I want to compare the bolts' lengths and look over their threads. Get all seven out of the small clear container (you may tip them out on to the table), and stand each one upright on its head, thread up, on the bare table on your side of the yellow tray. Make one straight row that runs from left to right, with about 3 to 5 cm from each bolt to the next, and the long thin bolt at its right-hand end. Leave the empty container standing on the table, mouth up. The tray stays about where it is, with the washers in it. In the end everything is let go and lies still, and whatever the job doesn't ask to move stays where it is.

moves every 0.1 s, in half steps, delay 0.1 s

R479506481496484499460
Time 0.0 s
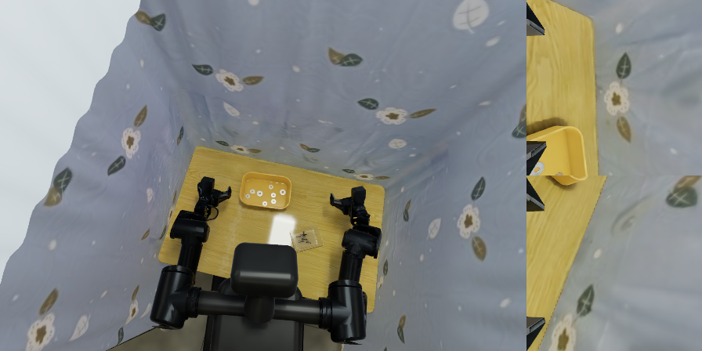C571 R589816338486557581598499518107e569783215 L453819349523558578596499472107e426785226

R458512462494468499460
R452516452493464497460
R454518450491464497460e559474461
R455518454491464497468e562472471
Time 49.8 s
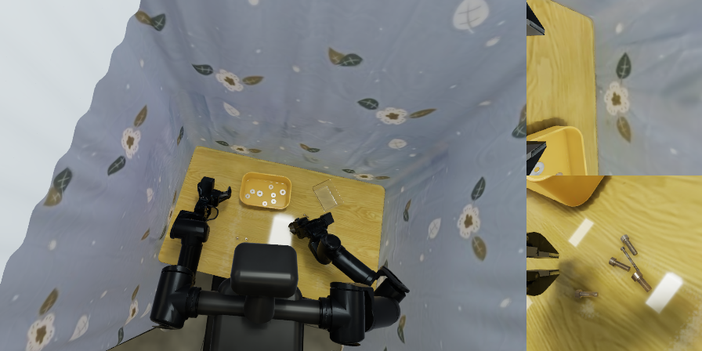C571 R537849303468593516533527410014e600768228 L453819349523558578596499472107e426785226

R540504496482504487500
R534502499484504488500
R522500501491502491500
R514500496491502493500
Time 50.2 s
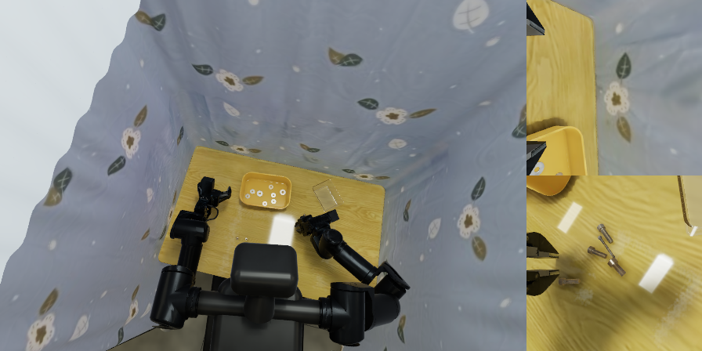C571 R543850302476597506533514407014e600768231 L453819349523558578596499472107e426785226

R513502490491502491500
R511502490493502493500
R509502491491502495500
R509500491491502493500
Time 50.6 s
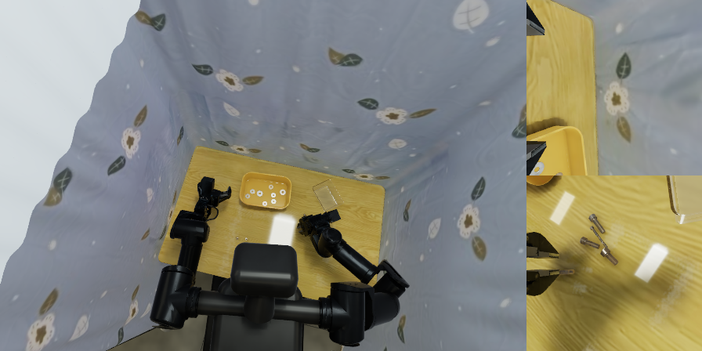C571 R546850300481598499532505405014e600768232 L453819349523558578596499472107e426785226

R509500493493502493500
R505500495495500495500
hold
Re505494507
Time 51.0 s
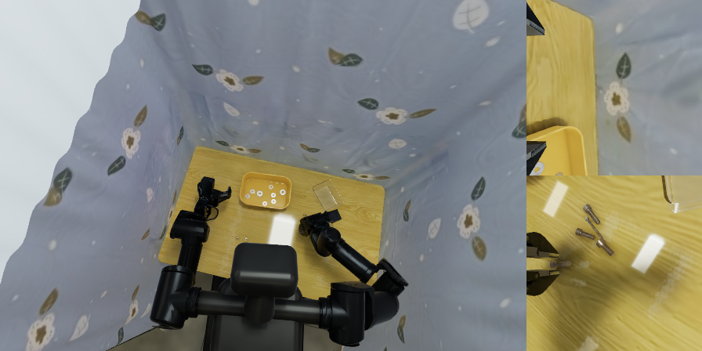C571 R548850299484599496531501405014e600768233 L453819349523558578596499472107e426785226

Re505494507
R504498499
hold
hold
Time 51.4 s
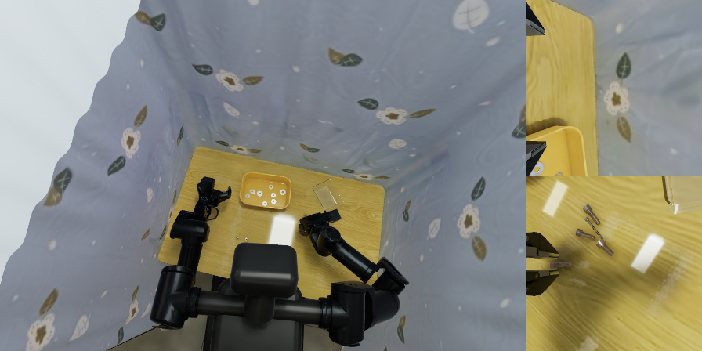C571 R547850299485599496532501405014e600767233 L453819349523558578596499472107e426785226

hold
hold
hold
hold
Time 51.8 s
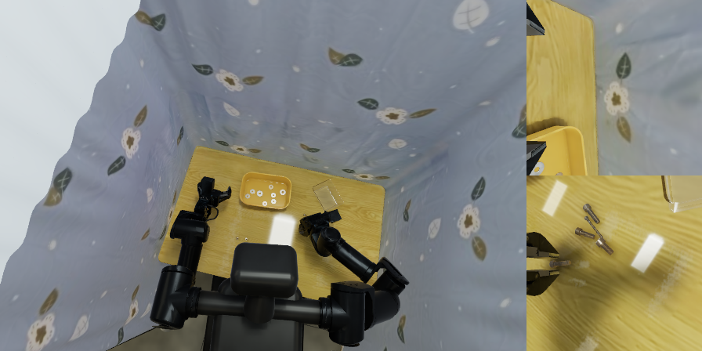C571 R548850298485599495531500405014e600767234 L453819349523558578596499472107e426785226

hold
R505504503
R509506505500496500500
R513508504
R513510504498494500500
R510512502498492500500
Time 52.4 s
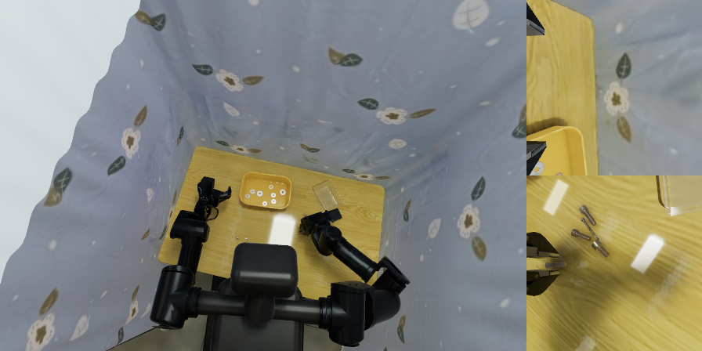C571 R549852299484599494535500406014e601767234 L453819349523558578596499472107e426785226

R513510504500494498500
R509512503500496500500
R506514501500496500500e506492511
R504514499e504494512
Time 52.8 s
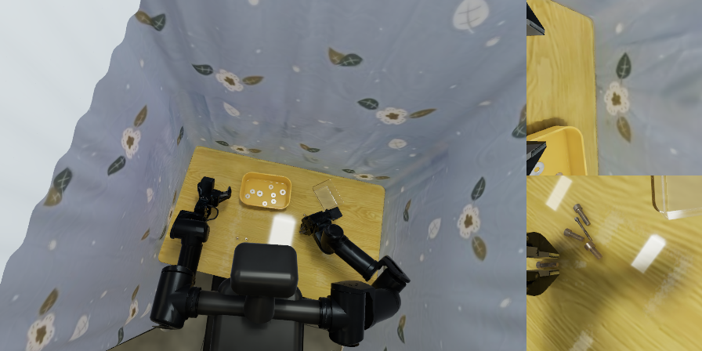C571 R550854300484598494538500407014e601766236 L453819349523558578596499472107e426785226

R504512501
R502508502
R498506500
R498504500
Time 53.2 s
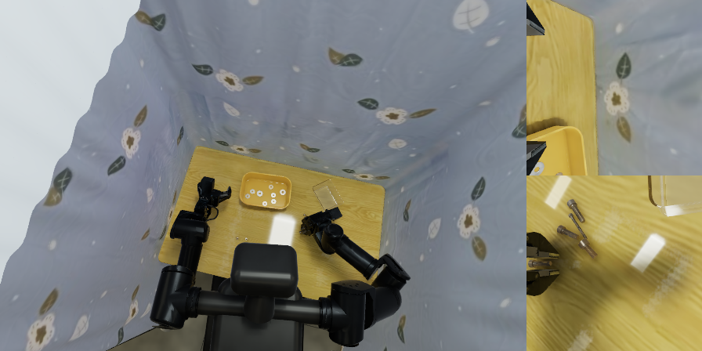C571 R551856300485599494538500408014e601766237 L453819349523558578596499472107e426785226

R498504500
R498506500
R498506498
R498504498
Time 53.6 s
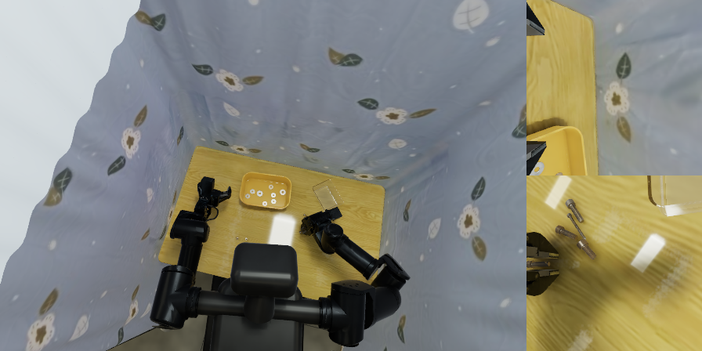C571 R551856300485599494538500408014e601766237 L453819349523558578596499472107e426785226

R500500500
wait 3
R500502500500500500491
R500502500500500500491
R500502500500500500495
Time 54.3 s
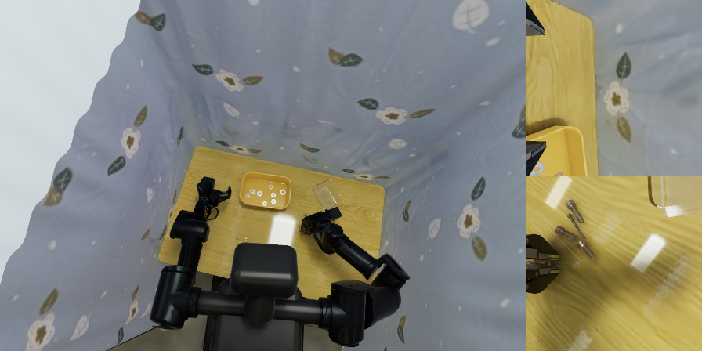C571 R551856300485599494538500408006e601766237 L453819349523558578596499472107e426785226

hold
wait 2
R500486500
R500470500
R500476502509454503500
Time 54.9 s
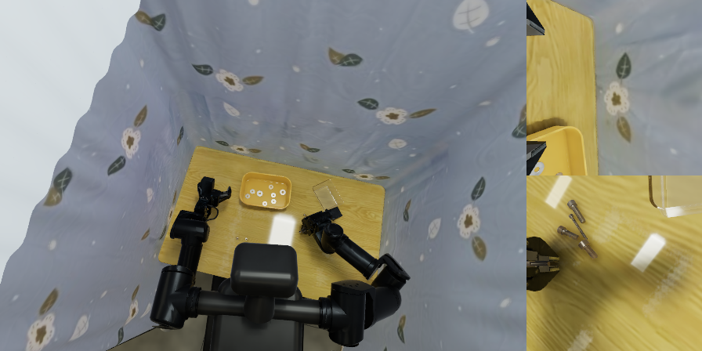C571 R551853300485599493538500408006e602764238 L453819349523558578596499472107e426785226

R500492500515408506500
R513498504517394504500
R514496510519394505500
R512496512519394505500
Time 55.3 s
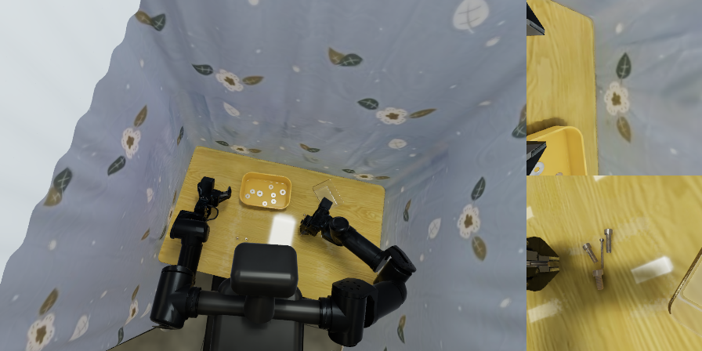C571 R550853298483598493591513460006e604759246 L453819349523558578596499472107e426785226

R510496513519394505500
R500494514517394506500
R500492514517394506500
R477484524520434515500
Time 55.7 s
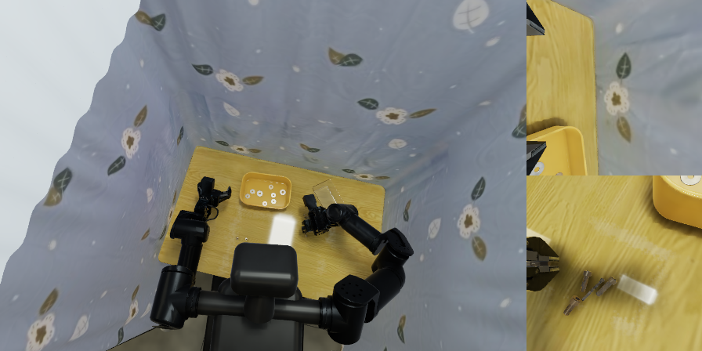C571 R551854299484599493591517538006e603754256 L453819349523558578596499472107e426785226

R460478528522472525500
R456482517522484527500
R450484505522486527500
R440486493522486527500
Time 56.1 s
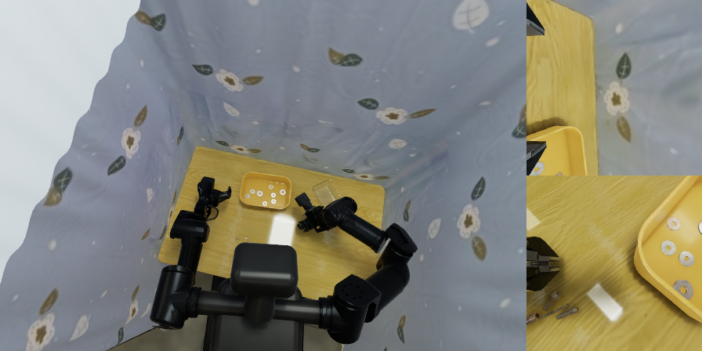C571 R541849305466594507579525556006e606751256 L453819349523558578596499472107e426785226

R437490485522486527500
R432492478522488527500
R431492472522488525500
R456498474510492515500
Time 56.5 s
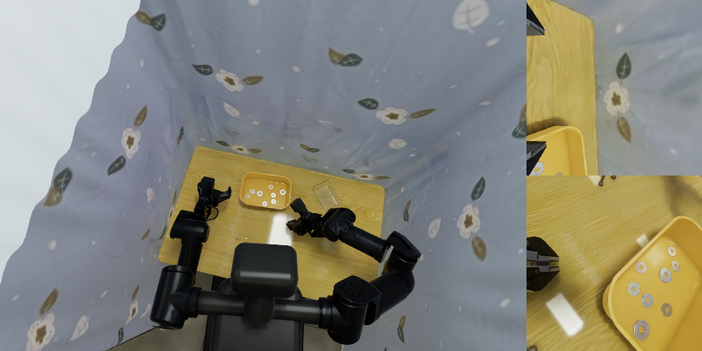C571 R528846304447583519568527568006e608752250 L453819349523558578596499472107e426785226

R456498474512494514500
R438492479523492521500
R451500469513492516500
R453502467512494514500
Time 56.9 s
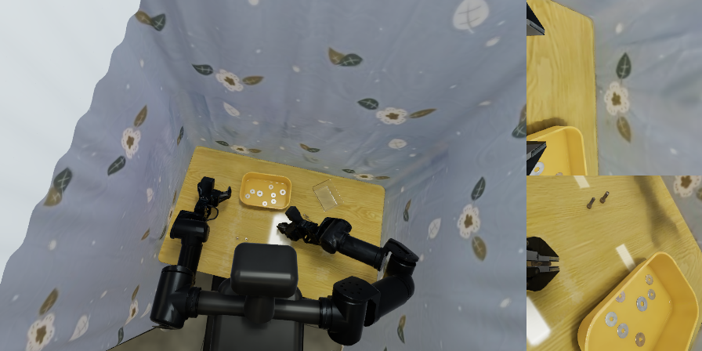C571 R518846299438574525562526574006e608755245 L453819349523558578596499472107e426785226

R438496477523492521500
R451504469512494514500
R455508468514496514500
R440500475527494520500
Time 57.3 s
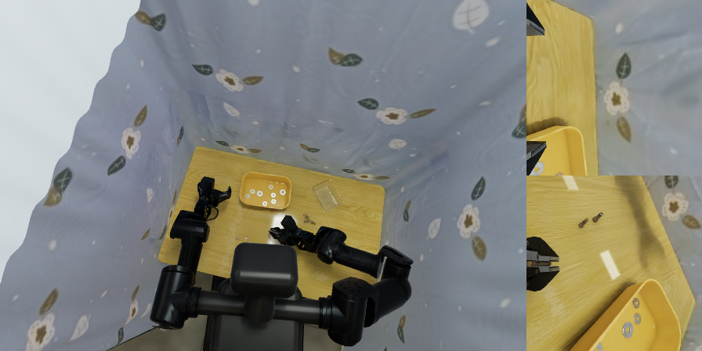C571 R508844298429562534556520581006e605760242 L453819349523558578596499472107e426785226

R435512459526492522500
R444514464523494521500
R466514475514498512505
R473514480514498512500
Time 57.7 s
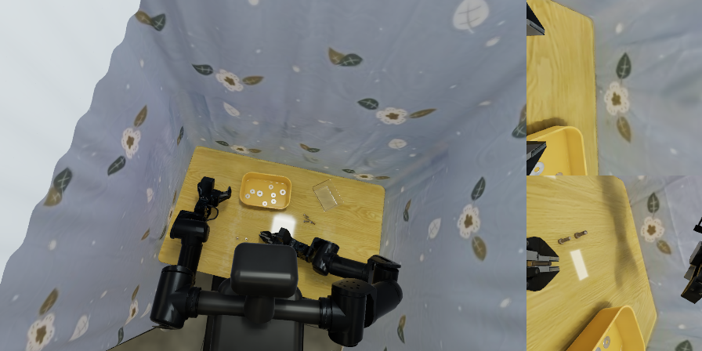C571 R498846292420545540550513586006e599767238 L453819349523558578596499472107e426785226

R472510488520498515500
R473516484516498512500
R484510486507500507500
R489510494509500507500
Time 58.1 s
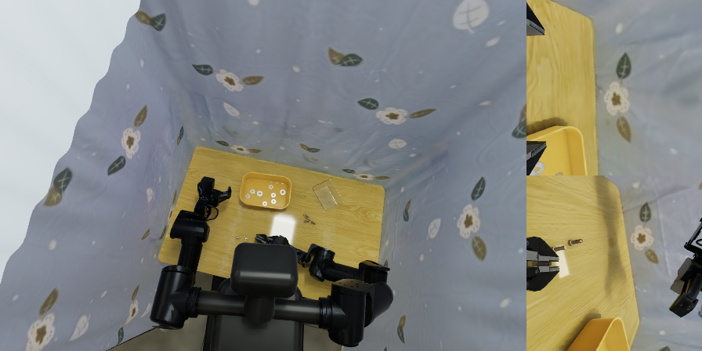C571 R493847290417534544548507587006e592773236 L453819349523558578596499472107e426785226

R489510496516498510500
R489514496514500510500
R489516496514500510500
R493514495507500505500
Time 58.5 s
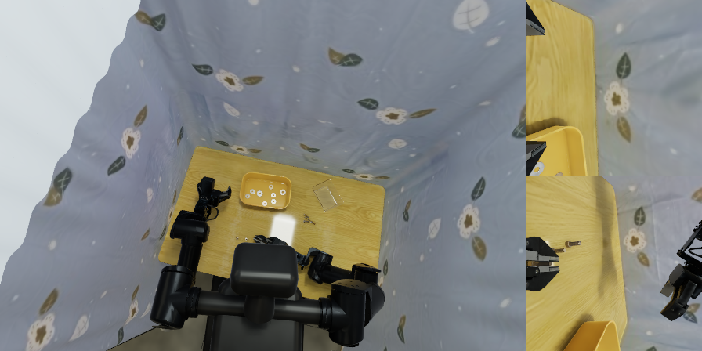C571 R492849290414522546547500588006e586776235 L453819349523558578596499472107e426785226

R495514497
R498506500
R498506500
R500504498
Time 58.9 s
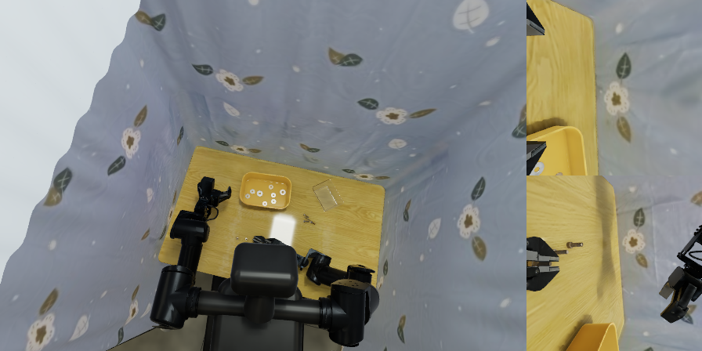C571 R491851290414521547548500588006e582778235 L453819349523558578596499472107e426785226

R502504498
R502504498
R502504498
R501504496
R502504498
R502504498
R502504498
R502504498500500500514
R502504498500500500509
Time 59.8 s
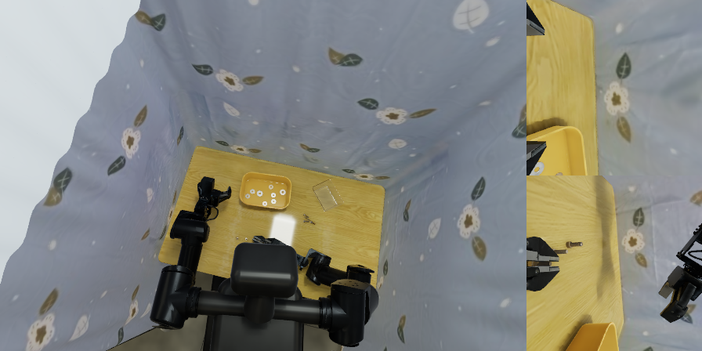C571 R492852290414522547548500588009e582778235 L453819349523558578596499472107e426785226

R500496498502500500505
R500490498
R519484491
R536480483
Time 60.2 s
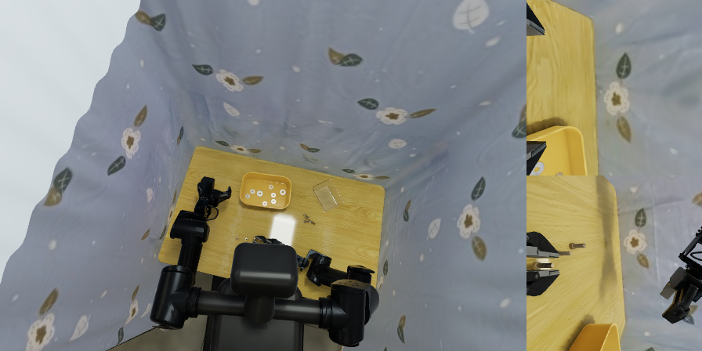C571 R493850289414522547548500588015e585777234 L453819349523558578596499472107e426785226

R529476490500498484500
R514472500500496470500
R506456523502492469500
R507464533501492467500
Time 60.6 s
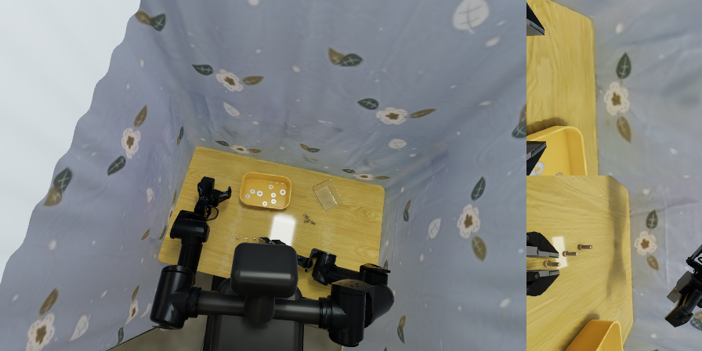C571 R497847288419539544545493589015e596770236 L453819349523558578596499472107e426785226

R515470546503492465500
R518474550503490465500
R531478558501490467500
R537482561501490467500
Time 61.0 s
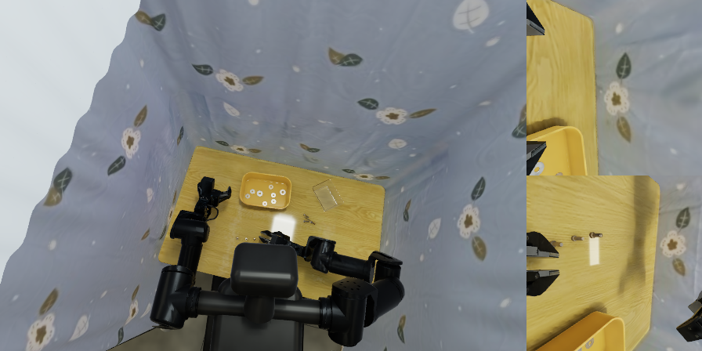C571 R501845295429560537535484592015e603762243 L453819349523558578596499472107e426785226

R527488543535464464500
R503486522567436464500
R500496502573430461500
R498496502573430461500e500482530
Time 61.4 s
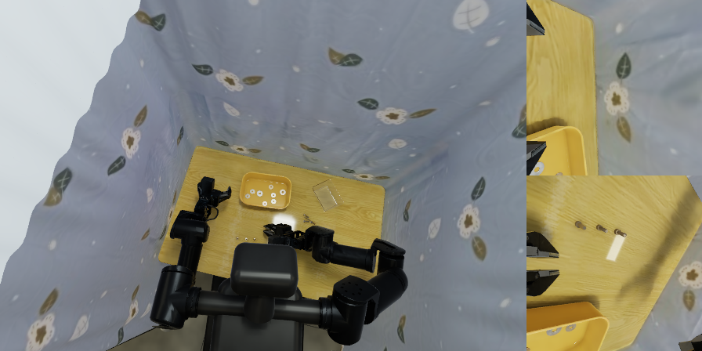C571 R505844301434565537491444582015e604757251 L453819349523558578596499472107e426785226

R494496501571428461500e498484531
R496498501571428461500
R500498502571428461500
R500498502571430459500
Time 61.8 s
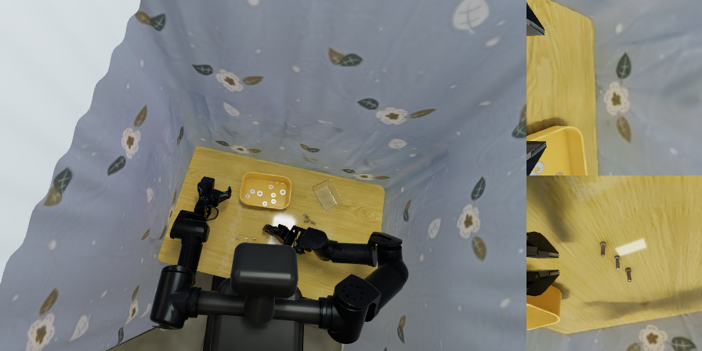C571 R505843300433565536439424524015e603753257 L453819349523558578596499472107e426785226

R501500504573430459500
R499500504573428461500
R501500504571428461500
R501500504571428459500
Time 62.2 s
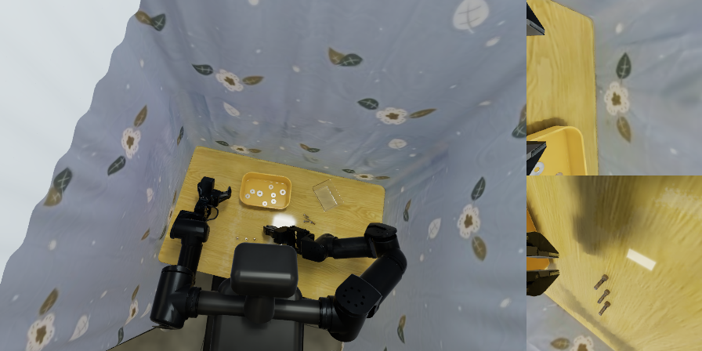C571 R505843300433565537427453450015e602748265 L453819349523558578596499472107e426785226

R526502522539454464500
R551504541505480469500
R543496542501492478500
R546494538501492480500
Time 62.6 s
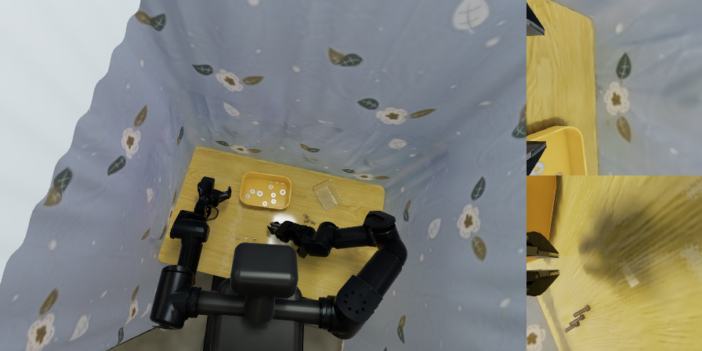C571 R512844306441573533433478429015e600741271 L453819349523558578596499472107e426785226

R559502530497490478500
R562500537499490478500
R568504534499490478500
R571504528496490476500
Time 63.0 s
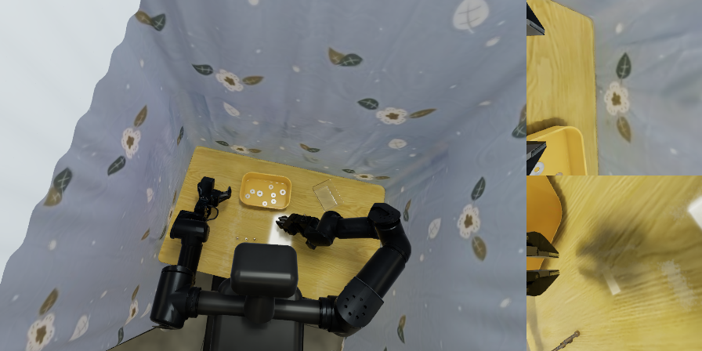C571 R523846310450583526436486425015e601734274 L453819349523558578596499472107e426785226

R575504527496490476500
R543500520498494486500
R546502513498494486500
R562508507495490481500
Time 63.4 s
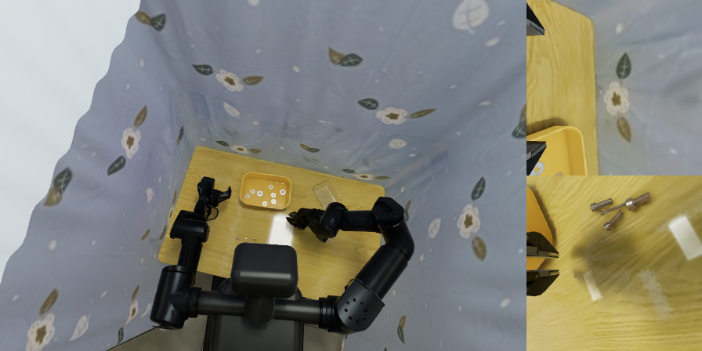C571 R535847313460589521439491422015e601729276 L453819349523558578596499472107e426785226

R577508515497490478500
R544502512498492486500
R547504501496492484500
R556506494493490483500
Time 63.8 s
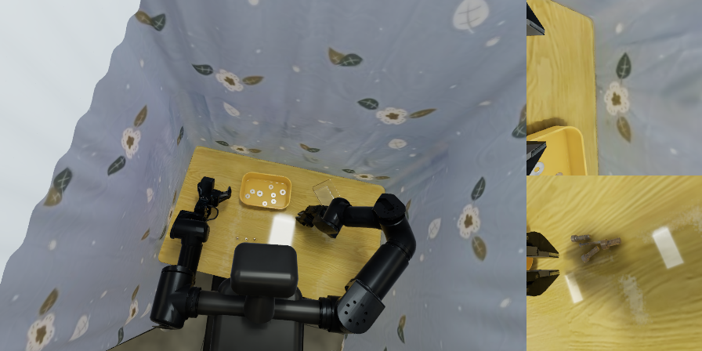C571 R546848314470594516443496418015e601726278 L453819349523558578596499472107e426785226

R558506497495490482500
R540504500498492486500
R529504494496494488500
R527504488496494488500
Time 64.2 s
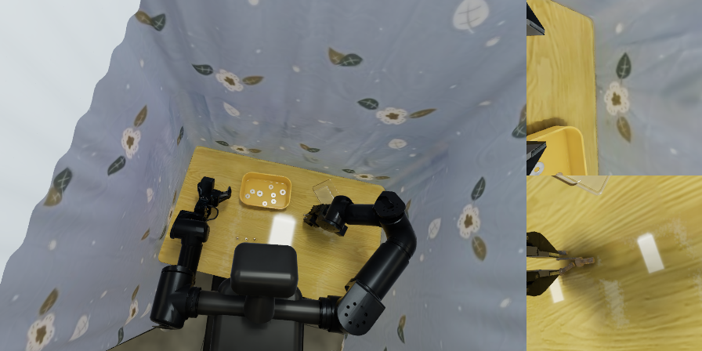C571 R555850312479597511447498415015e601723279 L453819349523558578596499472107e426785226

R523502489496494488500
R517502489497494490500
R513502492497494492500
R513502492497494494500
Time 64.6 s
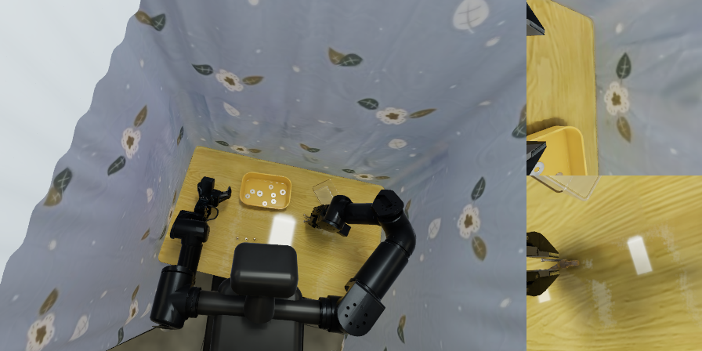C571 R559850310485599509450500414015e600723280 L453819349523558578596499472107e426785226

R511500492497496494500
R513502490497496494500
R509502493497496494500
R505500495
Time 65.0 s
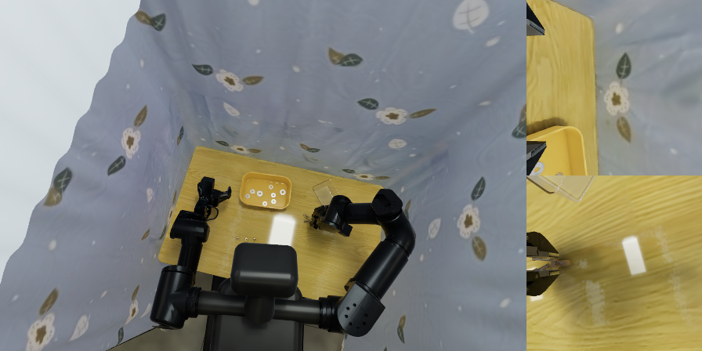C571 R562851308488599506452500412015e599722280 L453819349523558578596499472107e426785226

hold
hold
hold
hold
R504502499
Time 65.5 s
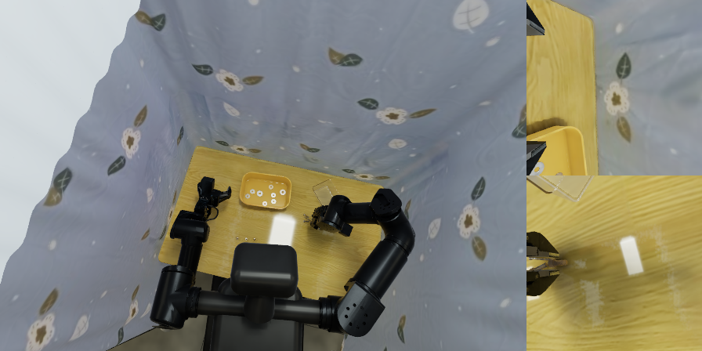C571 R562851308489599506452500412015e599722280 L453819349523558578596499472107e426785226

R510506497500496500500
R512506496
R514510496500498500500
R514512498500496500500
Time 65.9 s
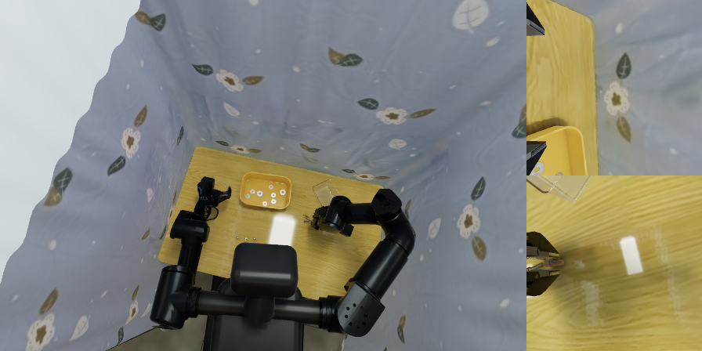C571 R563852308489599506455500411015e599722280 L453819349523558578596499472107e426785226

R514512496
R510512497500498500500
R506512499
R504514499
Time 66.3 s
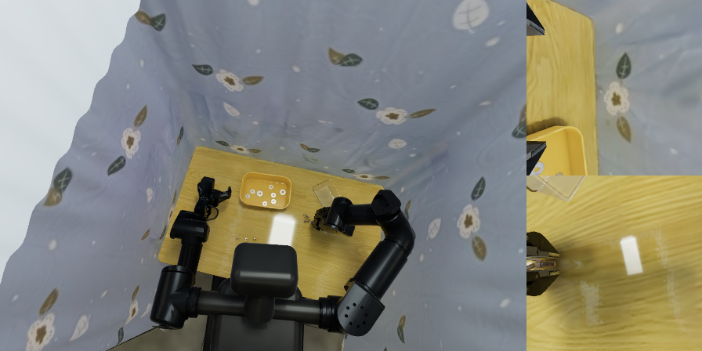C571 R565854307488599506456500410015e599724280 L453819349523558578596499472107e426785226

R502514500
R500510498
R500506500
R500506502
